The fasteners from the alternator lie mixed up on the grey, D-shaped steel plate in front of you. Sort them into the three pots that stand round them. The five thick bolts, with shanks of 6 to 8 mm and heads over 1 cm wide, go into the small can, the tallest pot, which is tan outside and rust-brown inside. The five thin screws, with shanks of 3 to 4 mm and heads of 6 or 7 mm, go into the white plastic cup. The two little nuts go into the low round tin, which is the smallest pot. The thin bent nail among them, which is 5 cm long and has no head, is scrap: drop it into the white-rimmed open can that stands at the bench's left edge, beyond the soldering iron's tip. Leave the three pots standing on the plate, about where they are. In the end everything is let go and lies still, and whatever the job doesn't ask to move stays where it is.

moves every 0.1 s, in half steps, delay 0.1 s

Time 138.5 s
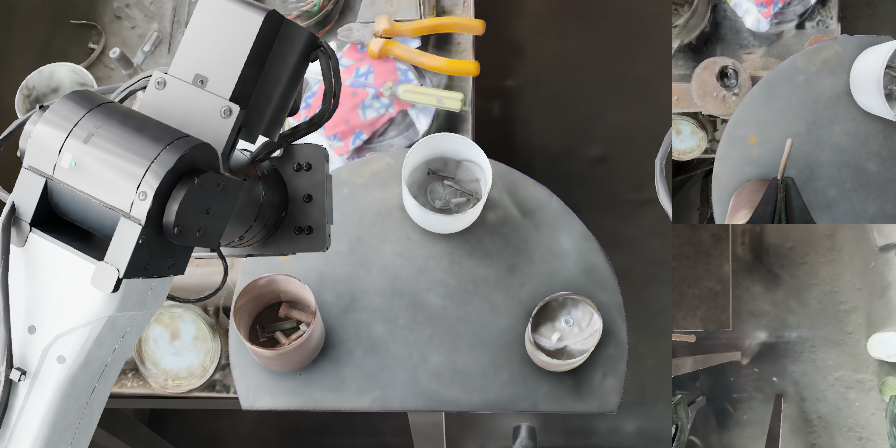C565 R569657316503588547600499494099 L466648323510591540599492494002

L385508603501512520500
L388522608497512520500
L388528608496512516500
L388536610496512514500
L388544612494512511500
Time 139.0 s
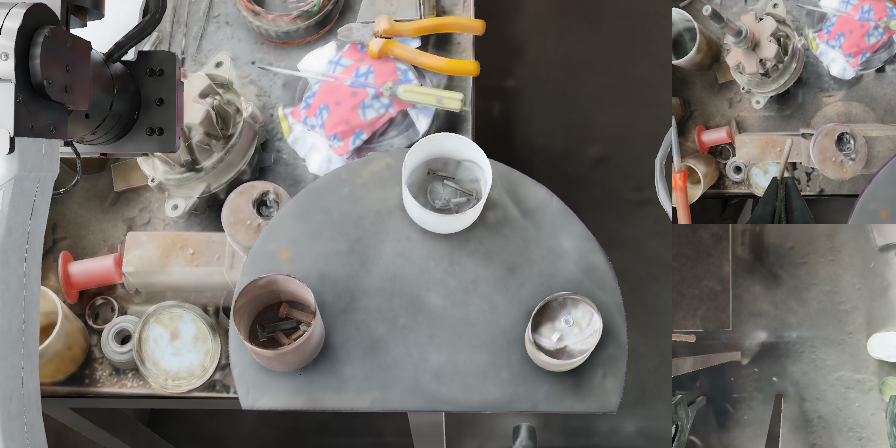C565 R569657316503588547600499494099 L440649343497591541600505495002

L390558610495512509500
L390570608493510507500
L395584605493510505500
L399596601495508503500
L411616593494508503500
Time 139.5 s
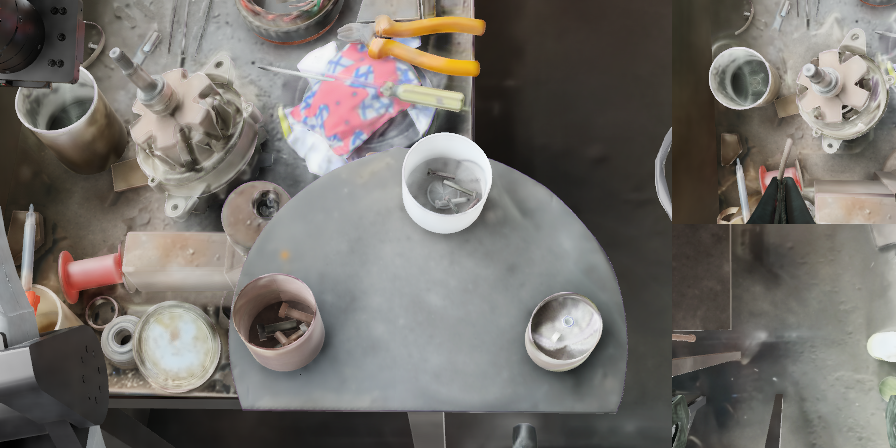C565 R569657316503588547600499494099 L417660364491591540599512494002

L418628584492506501500
L438636566486506498500
L450644552480504495500
L467634536479504493500
L476620529483502492500
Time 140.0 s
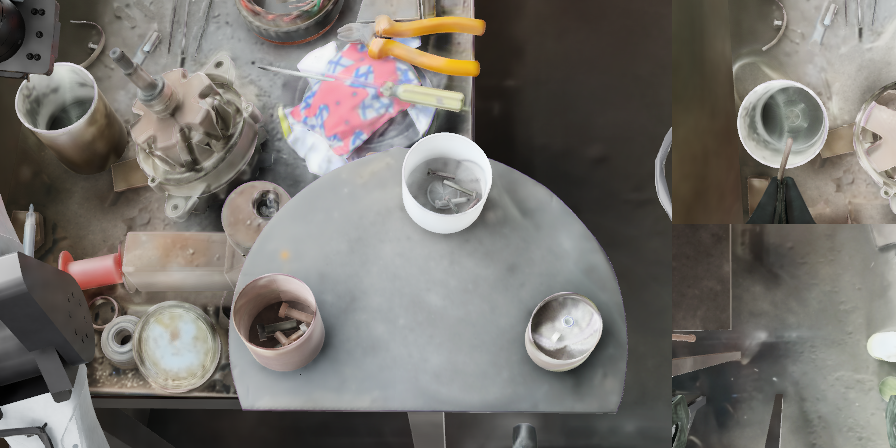C565 R569657316503588547600499494099 L405682376490594533599514491002

L481588524489502492500
L486570516491500493500
L488560511493500493500
L489552509495500493500
L491542507495500493500
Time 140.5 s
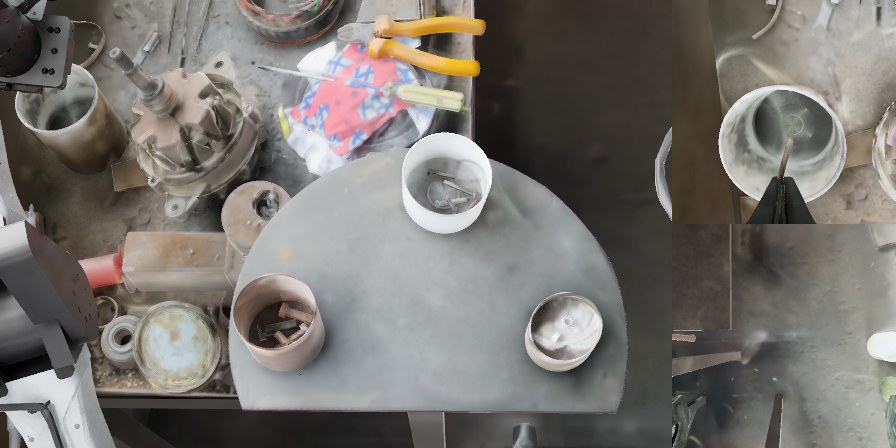C565 R569657316503588547600499494099 L403690380491595531599513490002

L492544501493500493500
L492542501493500493500
L492542501493500493500
L492542501493500493514
L492540501493500493507
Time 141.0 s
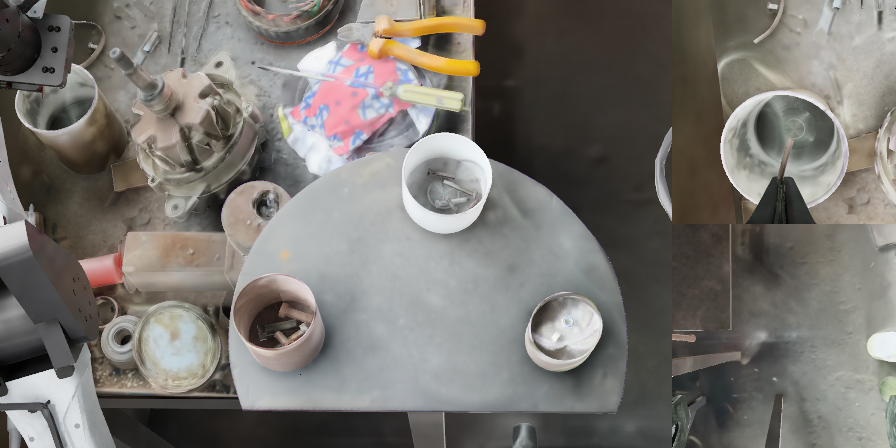C565 R569657316503588547600499494099 L403691380491595530599513489007

L492534501495498495500
L496518501
hold
hold
hold
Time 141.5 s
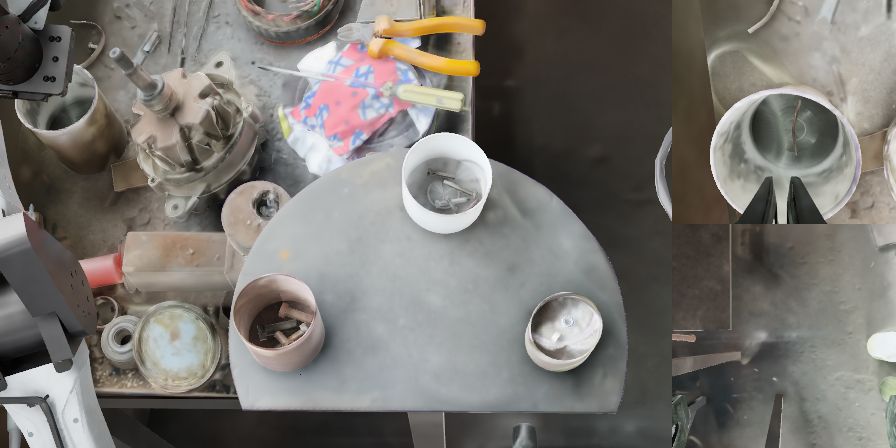C565 R569657316503588547600499494099 L402695380493596527599510489009

hold
hold
hold
hold
hold
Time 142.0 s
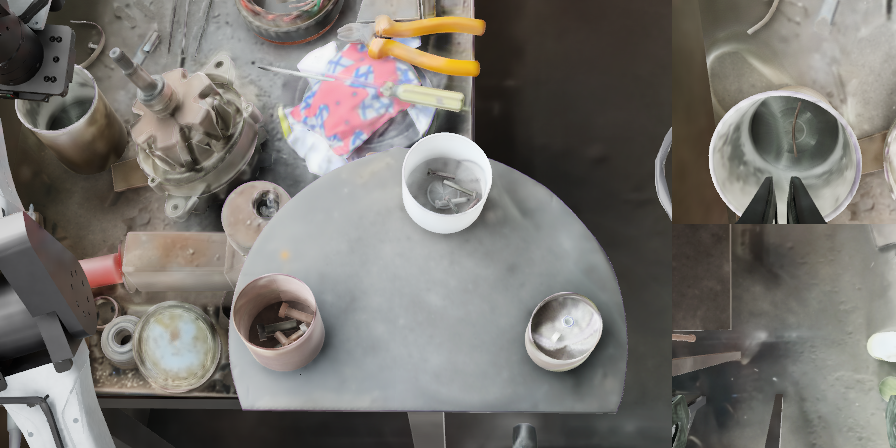C565 R569657316503588547600499494099 L402696380493596527599510489009

hold
hold
L500496500
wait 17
L503476496502500500500
L503456490506500501500
L507430479508500501532
L511408465510500503532
L515396450506500503516
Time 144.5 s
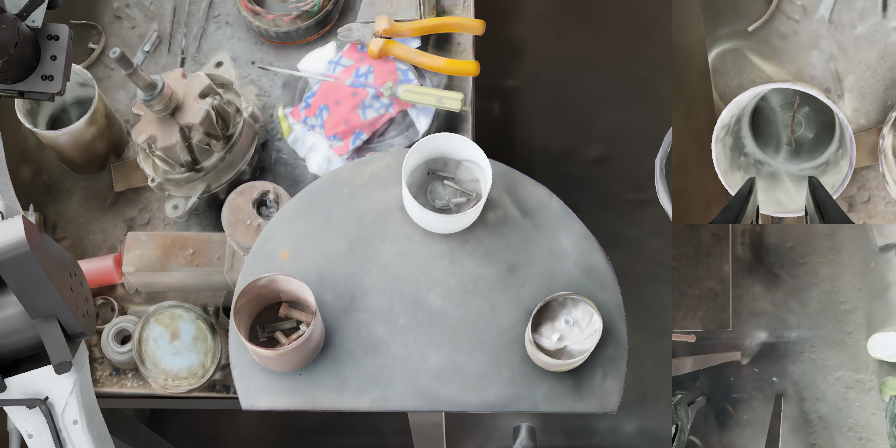C565 R569657316503588547600499494099 L403688376493596528599510490040

L517398438
L515428450500502500500
L513452461
L507476477
L504484486
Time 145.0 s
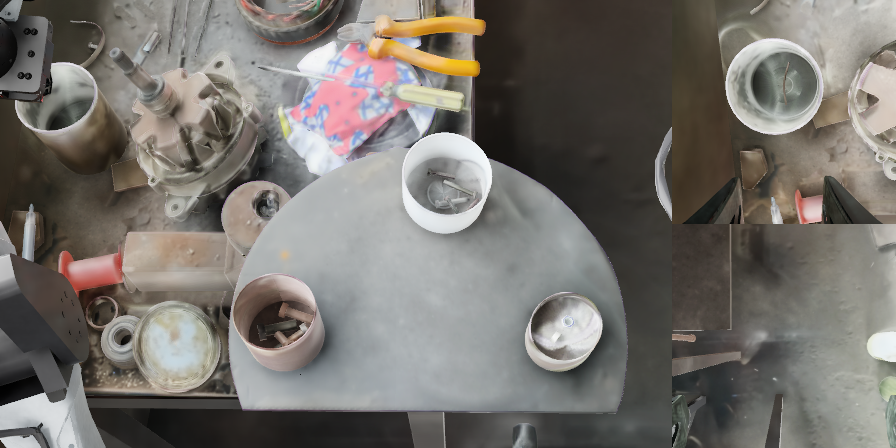C565 R569657316503588547600499494099 L405677369493596528599510490040

L503488490
L503490490
L503490490
L503490490
L503492490
L503494494
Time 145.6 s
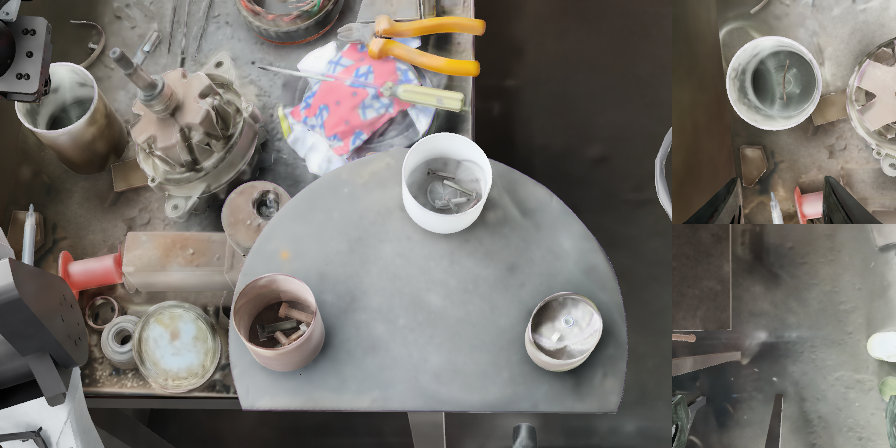C565 R569657316503588547600499494099 L406676368493596529599510490040

L501498496
hold
hold
hold
hold
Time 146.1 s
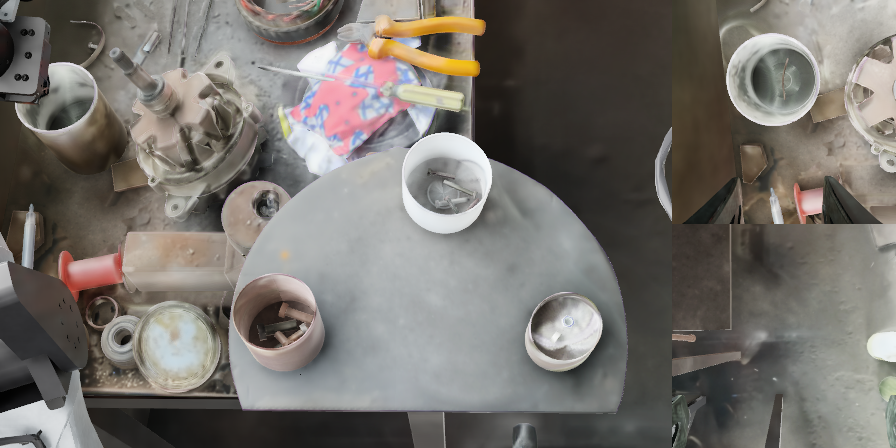C565 R569657316503588547600499494099 L406676367493596529599510490040

hold
hold
hold
hold
hold
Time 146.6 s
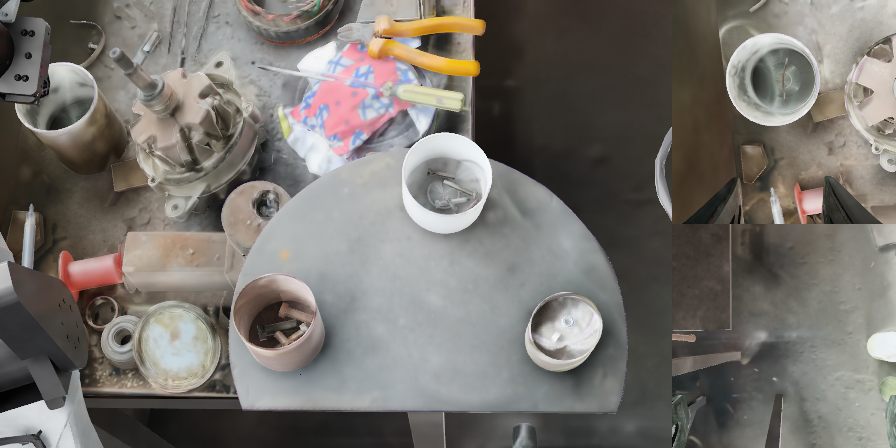C565 R569657316503588547600499494099 L406676367493596528599510489040

hold
hold
hold
hold
hold
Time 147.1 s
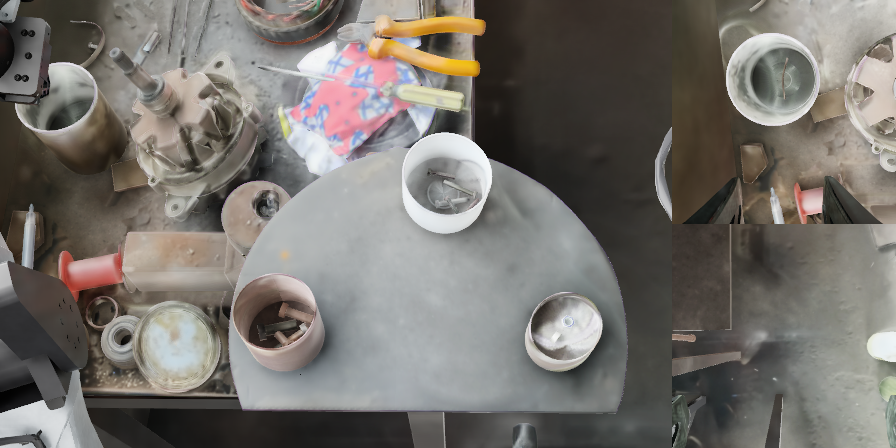C565 R569657316503588547600499494099 L406676367493596528599510489040

done
